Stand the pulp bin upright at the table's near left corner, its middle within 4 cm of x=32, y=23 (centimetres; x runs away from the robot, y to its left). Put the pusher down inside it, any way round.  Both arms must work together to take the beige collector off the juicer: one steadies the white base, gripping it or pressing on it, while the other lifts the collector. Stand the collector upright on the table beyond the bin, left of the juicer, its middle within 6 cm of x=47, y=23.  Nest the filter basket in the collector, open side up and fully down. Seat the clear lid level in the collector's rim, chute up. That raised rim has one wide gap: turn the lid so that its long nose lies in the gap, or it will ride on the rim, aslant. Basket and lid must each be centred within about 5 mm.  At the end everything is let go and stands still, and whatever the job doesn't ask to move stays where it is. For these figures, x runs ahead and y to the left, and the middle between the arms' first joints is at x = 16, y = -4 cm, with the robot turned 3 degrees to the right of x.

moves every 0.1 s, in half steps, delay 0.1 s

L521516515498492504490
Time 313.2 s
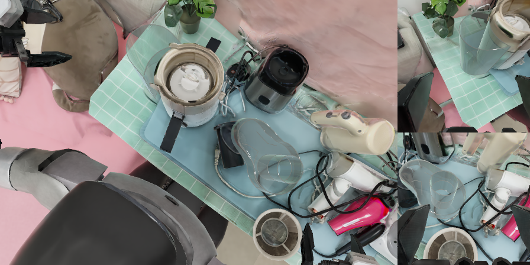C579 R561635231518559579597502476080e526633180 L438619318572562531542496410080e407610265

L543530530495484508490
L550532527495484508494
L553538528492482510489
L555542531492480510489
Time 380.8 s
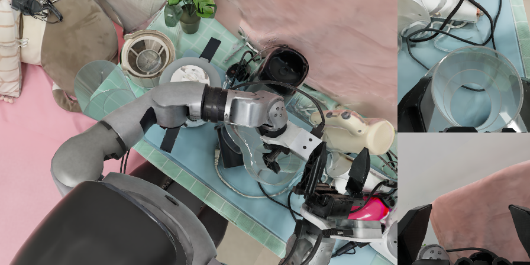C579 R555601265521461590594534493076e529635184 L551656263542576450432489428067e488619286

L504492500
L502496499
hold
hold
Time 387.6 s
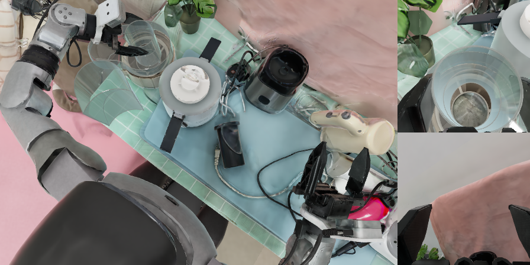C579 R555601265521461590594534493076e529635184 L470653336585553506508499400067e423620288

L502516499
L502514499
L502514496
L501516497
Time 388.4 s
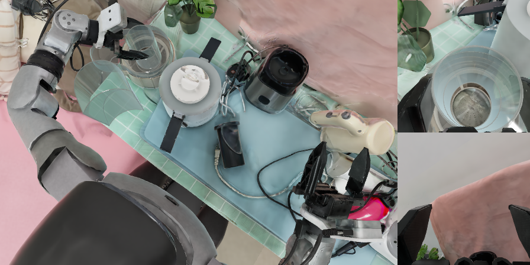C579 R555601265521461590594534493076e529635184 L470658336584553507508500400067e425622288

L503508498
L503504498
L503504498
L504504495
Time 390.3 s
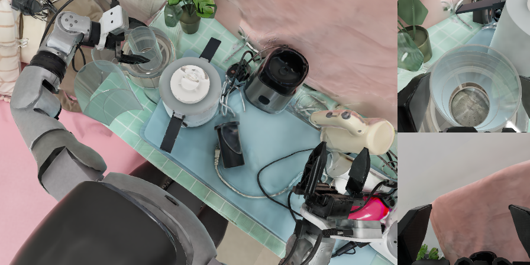C579 R555601265521461590594534493076e529635184 L470659335584553505507500400079e425623288

L500436500
L501432497501502497500
L495428473506512491500
L491426449514524484500
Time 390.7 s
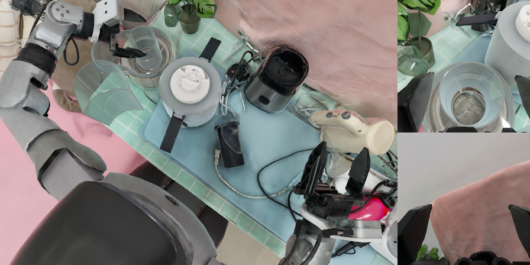C579 R555601265521461590594534493076e529635184 L470649335584554505505500400079e422617287

L491418433521532477500
L498408433528536473500
L501406438531536474500
L505410440533536477500
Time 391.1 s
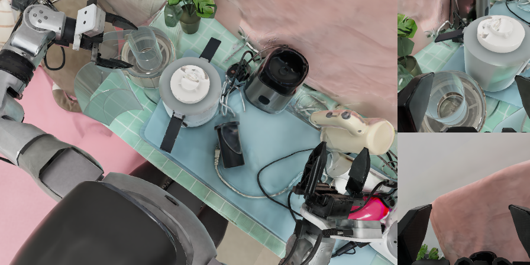C579 R555601265521461590594534493076e529635184 L466640323588546494489508401079e415611281

L508418445533534481500
L511428446535534485500
L514438451535534488500
L514448451535534492500
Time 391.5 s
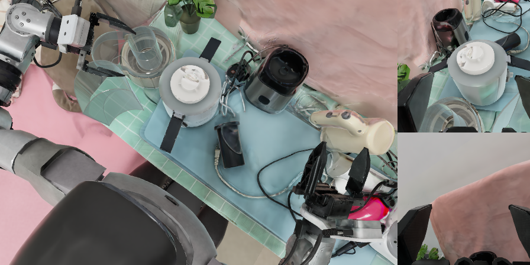C579 R555601265521461590594534493076e529635184 L467627313590539482470527408079e412609277

L515454453535532495500
L516458450533530496500
L516458450533530496500e497482495
L514458451533530496500e498480497
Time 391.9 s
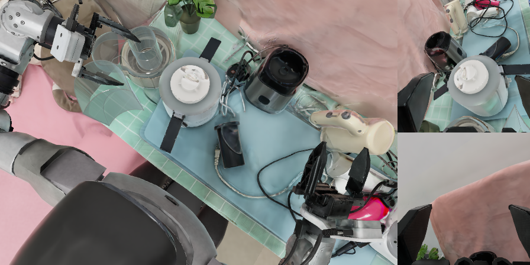C579 R555601265521461590594534493076e529635184 L470619304587541473455545423079e412609276

L510470470521520496500
L506480487511510495500
L501494497
L500496500
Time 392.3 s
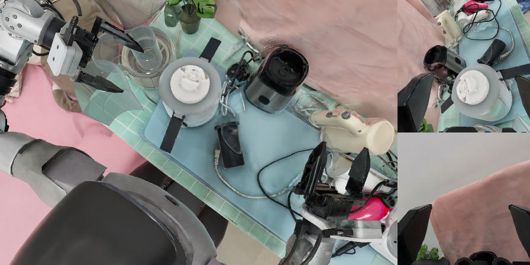C579 R555601265521461590594534493076e529635184 L472615299584543468447554435079e411607275

L498496501
L499498503
hold
hold
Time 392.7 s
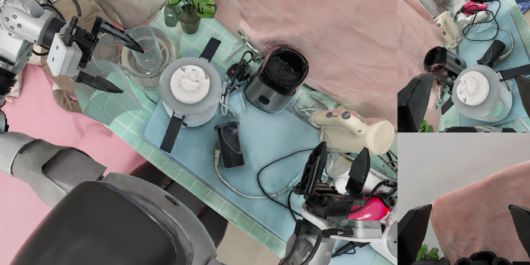C579 R555601265521461590594534493076e529635184 L472615299584543467447555435079e411607276

hold
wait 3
R495508508497498499500e502500503
R481530526486490500500e509498506
R459566552469480500500e518496510
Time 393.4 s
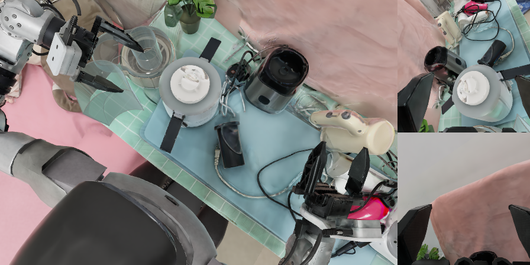C579 R554602266520462590594534494076e530635184 L472615299584543467447555435079e411607276

R437606568450470499500e527490513
R416644572436464496500e534486516
R403674556424460491500e536482520
R400696532417460484500e536480520
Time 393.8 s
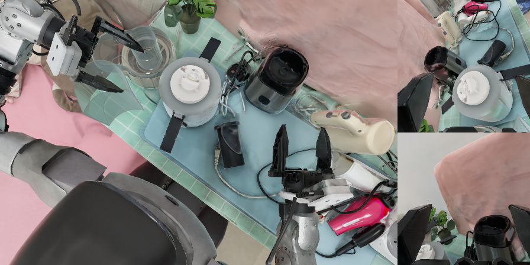C579 R543619277502489599595532502076e535633187 L472615299584543468447555435079e411607276

R405704499413460479500e536478520
R420702468413462475500e533476519
R442686442419468473500e528476515
R462658429431472473500e522480512
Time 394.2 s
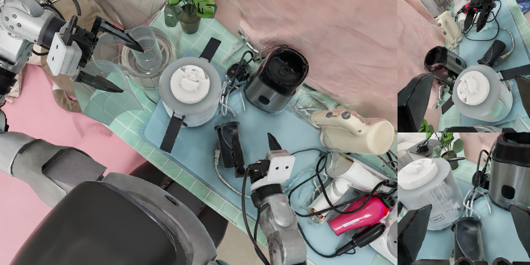C579 R528652277481539590597522511076e541629190 L472615299584543468447555435079e411607276

R480620430446478478500e517484508
R490576450463486483500e510490505
R497538473480494491500e505496504
R499514491493498497500
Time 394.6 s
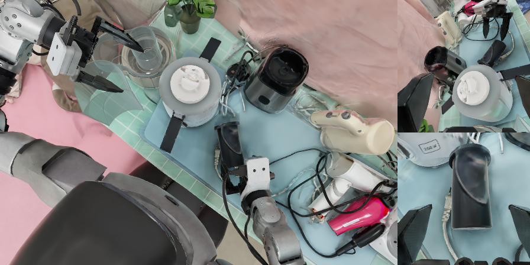C579 R524670266477566572597514517076e544626192 L472615299584543468447555435079e411607276

R501504497
hold
hold
hold
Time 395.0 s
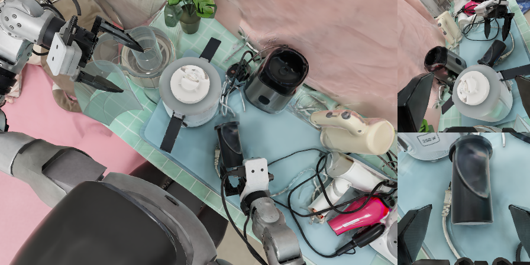C579 R524671266478567570597514518076e544627192 L472615299584543468447555435079e411607276

R500510507
R497520514
R496526519
R495522515
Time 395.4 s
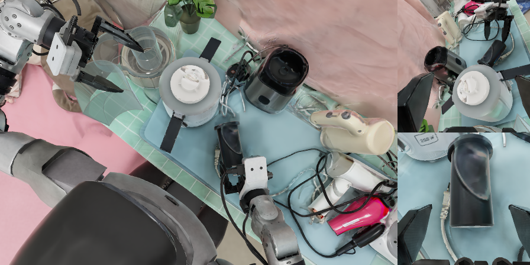C579 R524673267477567571597514518076e543628193 L472615299584543467447555435079e411607276

R498524515502500499500
R496524517
R494526520
R496520517
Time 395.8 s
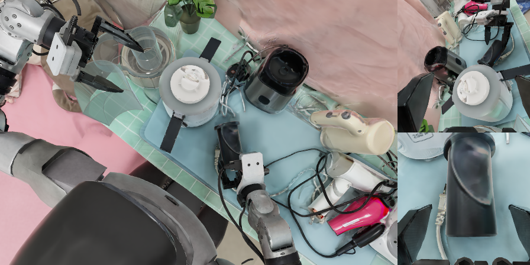C579 R523678270478567571597514518076e542632196 L472615299584543468447555435079e411607276

R496522517
R496522519503500498500
R493524523
R495520518
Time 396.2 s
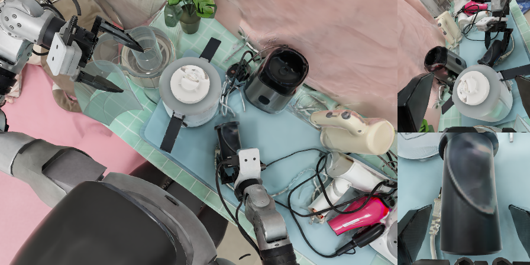C579 R522682273478567571598513517076e541635198 L472615299584543468447555435079e411607276

R498512511
R498504504
R498498504503500501464
R496496505503500501464
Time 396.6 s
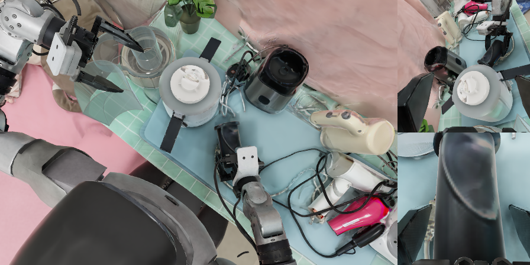C579 R522684274479567572598512517070e540637200 L472615299584543468447555435079e411607276

R498496504501500502477
R499498503500500500488
R499498503500500500488
R499498503500500500488
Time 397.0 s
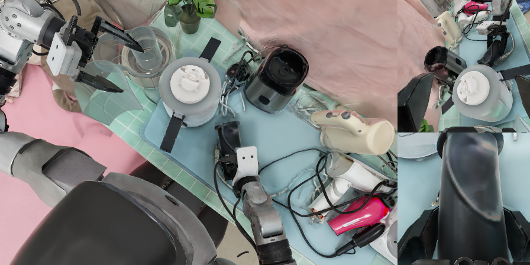C579 R522684274478566572598513518053e540636199 L472615299584543468447555435079e411607276

R516458492
R533416481
R530384484506494501490
R510376494509488504490
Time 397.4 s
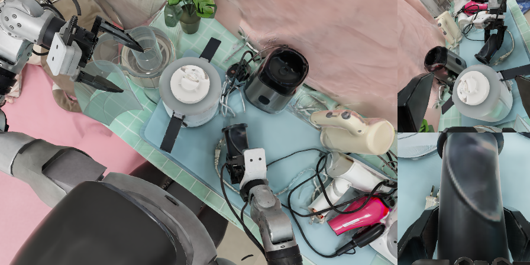C579 R527677271480568570598511517053e543632198 L472615299584543468447555435079e411607276

R476390511512476500490
R452398525515468498490
R434408534517460497490
R434416530515460493490
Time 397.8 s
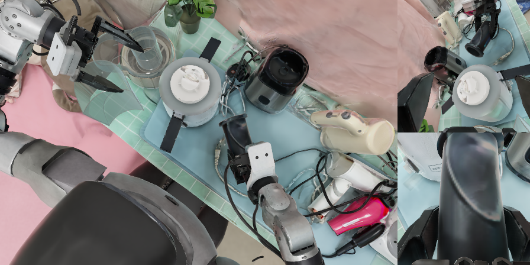C579 R523659274471564571594508532053e549624200 L472615299584543468447555435079e411607276

R431418529512458493490
R430422528510458494490
R433426526509458492490
R433428526507460493490
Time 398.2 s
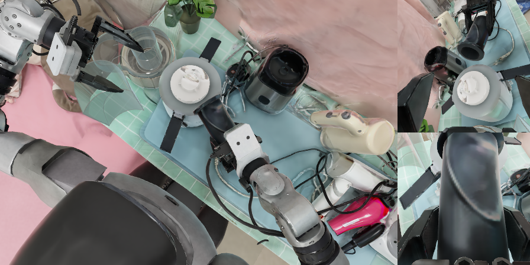C579 R511644280456559568583498556053e553620213 L472615299584543468447555435079e411607276

R437426528507460493490
R438428530508462495490
R439428531508462495490
R440424533510462494490
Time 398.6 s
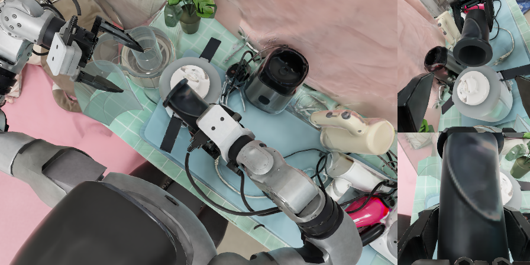C579 R499630285443558558565489575053e553613229 L472615299584543468447555435079e411607276

R464448525507478496490
R492474517503494501490
R504492510
R503490508
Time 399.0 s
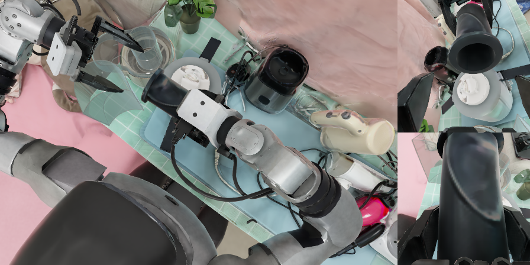C579 R493624287437559551553485583053e551608238 L472615299584543468447555435079e411607276

R504488510
R501488509
R503488508
R500490504
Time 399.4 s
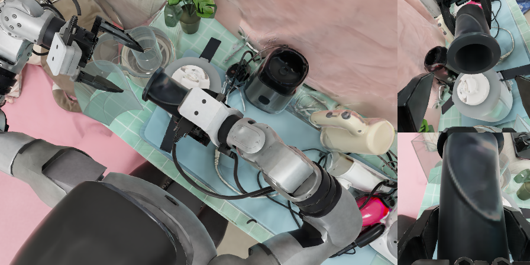C579 R493624288437558551554486583053e551608238 L472615299584543468447555435079e411607276

R499492503
R501496502
hold
hold
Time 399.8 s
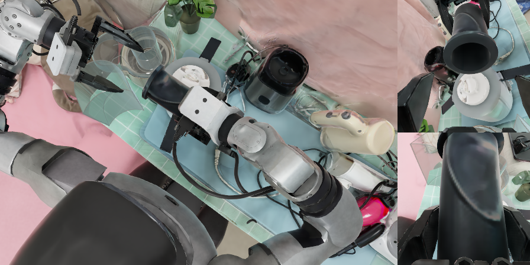C579 R493623288437558552554485583053e551608238 L472615299584543468447555435079e411607276

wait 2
L513502494500498496500
L527504490498498494500
L532510487
L530514488
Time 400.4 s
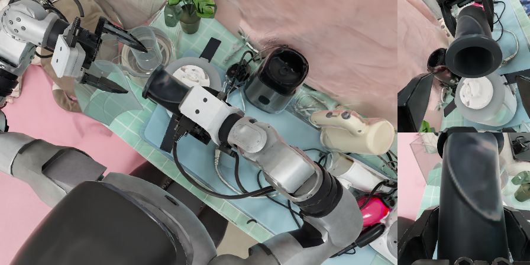C579 R493623289437557552554485583053e551608238 L475615299586540469450556434079e411607275

L524514489
L515510493
L511508495
L511508495
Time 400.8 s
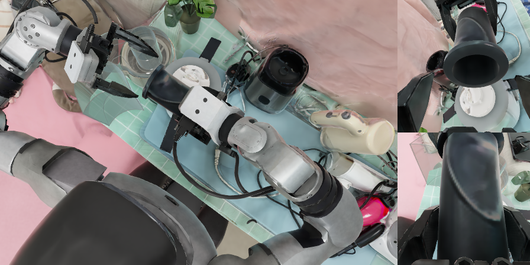C579 R493623289437557552554485583053e551608238 L478616297586540468450556434079e412606276

L512508493
L512508493
L510508494
L511508495
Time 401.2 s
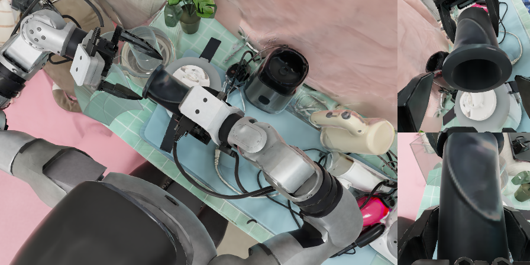C579 R493623289437557552554485583053e551608238 L480617296586540469450556434079e412606276

L510506496
L505504497
hold
hold
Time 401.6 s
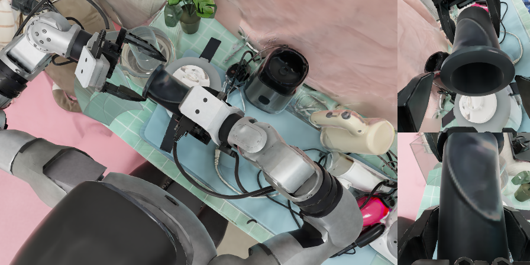C579 R493623289437557552554485583053e551608238 L482618296586540468450556434079e412606277

hold
L500502500499500498465
L500502500499500498465
L500500500499500498478
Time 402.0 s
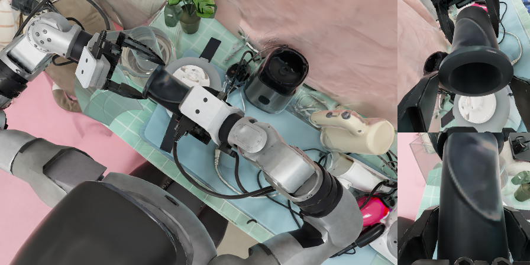C579 R493623289437557552555485582053e551608238 L482618296586540468449555434064e412606277

L500498500502500499483
L500498500502500499483
L500498500502500499483
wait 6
R500500500500500500522
R500500500500500500522
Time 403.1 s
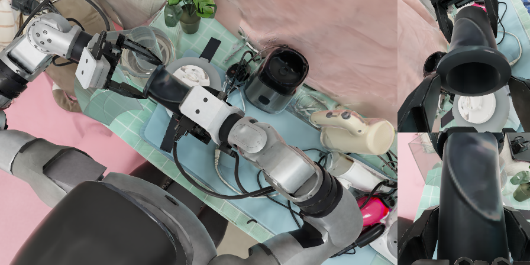C579 R493622289437557552554485583058e551608238 L482618296586540468449556434062e412606277

R501502502499500498516
hold
hold
hold
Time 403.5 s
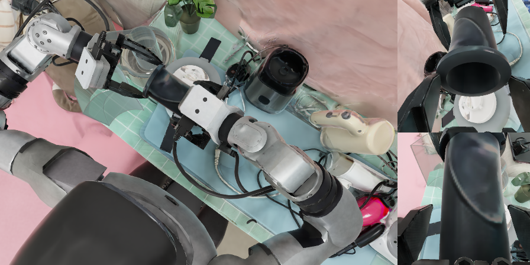C579 R493622289436557552554485583074e551607238 L482618296586540468450556434062e412606277

hold
R516478488
R529454475
R540434465
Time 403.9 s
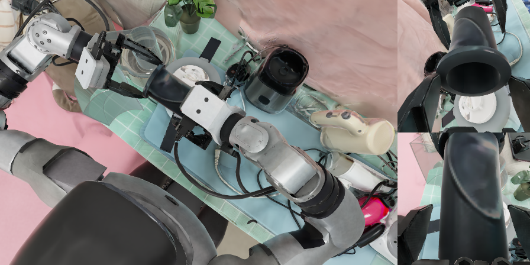C579 R495621288438558552554485582074e552606237 L482618296586540468450556434062e412606277

R538430462
R522454474
R509476487
R498494497
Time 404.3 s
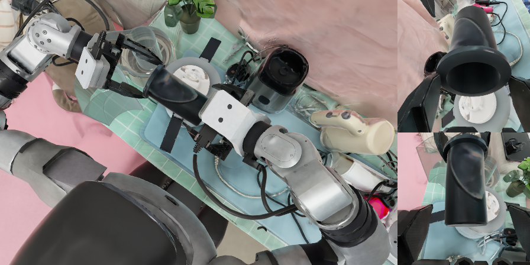C579 R501612283438558552554484582074e554600231 L482618296586540468450556434062e412606277

hold
hold
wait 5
L480498506510492505490
L461494513524484511490
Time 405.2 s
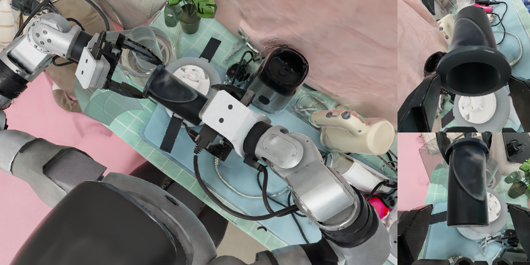C579 R500611283437558552554485583074e554599231 L481618296586540469450556434062e412606276

L445492518536478515490
L443492519540478518490
L442492520536480520490
L440494521534482524490
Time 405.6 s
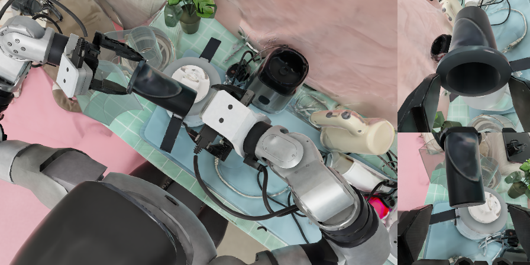C579 R500611283437558552554485583074e554599231 L473617298585551486452563439062e408610270

L437492521532484527490
L435492520531484530490e489480471
L433492521526486533490e492468477
L430490520525490536490
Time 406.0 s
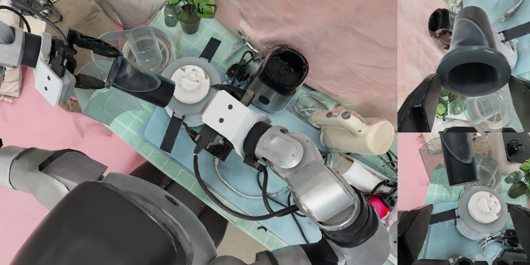C579 R500611283437558552554485583074e554599231 L462616300576565502446565446062e407609265

L431482522525492536490
L428486522525492539490
L428488522523492540490
L430482520525492539490
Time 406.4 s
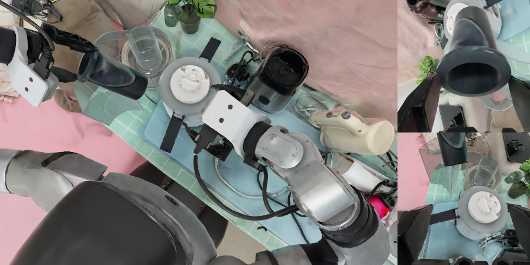C579 R500611283437558552554485583074e554599231 L451614303559579513434557452062e406602262

L435480520524494534490
L442480517524494530490
L450484515519494523490
L464490511512494516490
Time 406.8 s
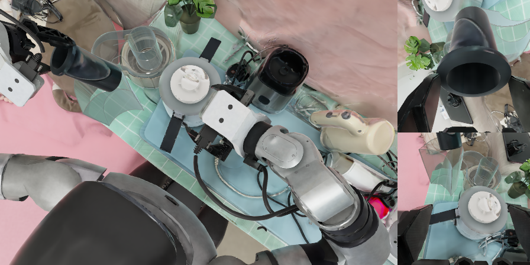C579 R500611283437558552554485583074e554599231 L442612305542587524423548458062e407593259

L468494509509494514490
L469496508507494515490e506472484
L468496509507492515490e508468483
L472494508507494512490
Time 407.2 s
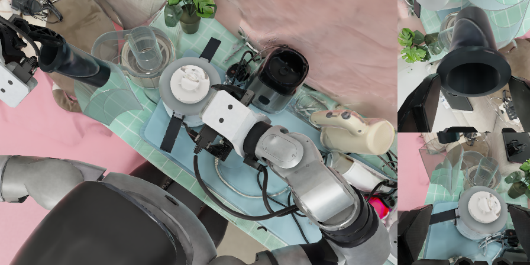C579 R500611283437558552554485583074e554599231 L438611306534590528419544460062e407590257

L477492508508494509490
L475496506505494508490
L473498505504492510490e509472485
L473498505504492510490e511466484
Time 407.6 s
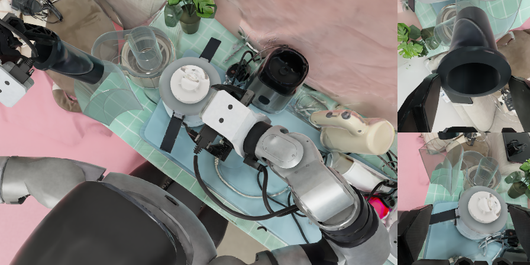C579 R500611283437558552554485583074e554599231 L436610307531590532418542462062e408587256

L477496505504492510490
L487492506505496504490
L486496504502494503490
L485498502501494502490
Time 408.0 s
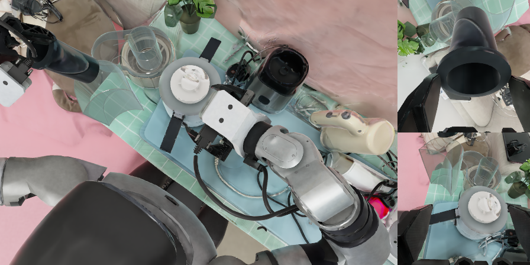C579 R500611283437558552554485583074e554599231 L434610307528590533416539462062e409584255

L487500501501494502490
L487500501501494502490
L489500502499494503490
L494500502
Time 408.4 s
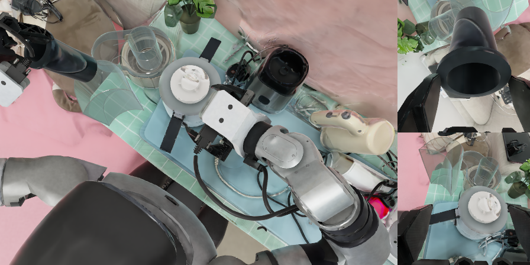C579 R500611283437558552554485583074e554599231 L433610307527590534417539461062e409584254

hold
hold
hold
hold
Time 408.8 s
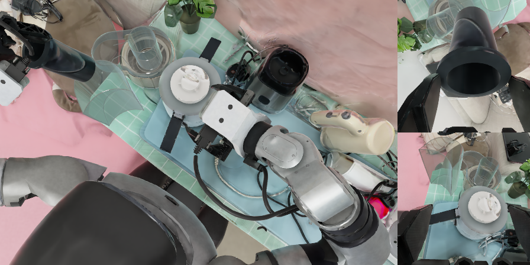C579 R500611283437558552554485583074e554599231 L432610307526591534417539459062e409584254

L504522500
L510546501
L514566500
L514572500
L519570500497498507490e496510498
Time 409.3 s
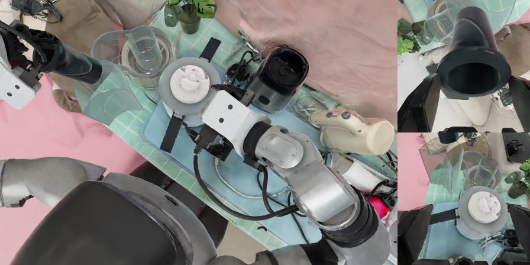C579 R500611283437558552554485583074e554599231 L434616308526590535417540460062e408586253

L521570499496498512490
L526566500495498522490
L530560502497498528490
L523540502499498522490
